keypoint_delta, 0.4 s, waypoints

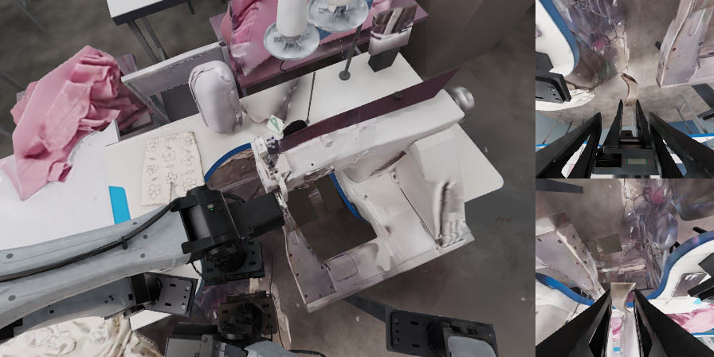R -73 582 -60, -3 95 31, -99 2 -14, 30. L -90 531 -12, 5 93 -36, 99 0 15, 62. Camera 712, -6 94 34, 100 7 0

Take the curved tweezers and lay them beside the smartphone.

R496491498467500499527498508 L499505498504501502497499495
